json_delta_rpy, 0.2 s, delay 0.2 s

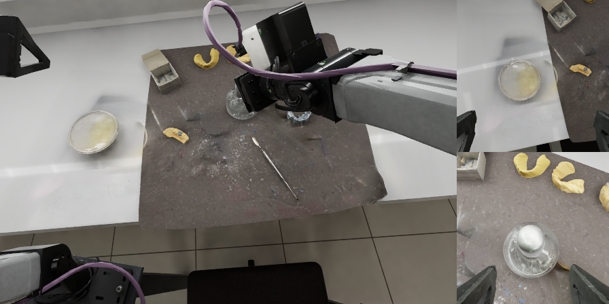R 412 30 128, 54 44 -71, 63 -77 0, 54. L 274 354 308, 46 0 -89, 0 -100 0, 90. Camera 53 -2 566, 41 12 -90, 15 -99 -7

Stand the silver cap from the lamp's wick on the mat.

{"right": {"position": {"x": 3.8, "y": 3.8, "z": -8.1}, "rotation": {"roll": -0.1, "pitch": 0.2, "yaw": 0.1}, "grip": 0.60}}
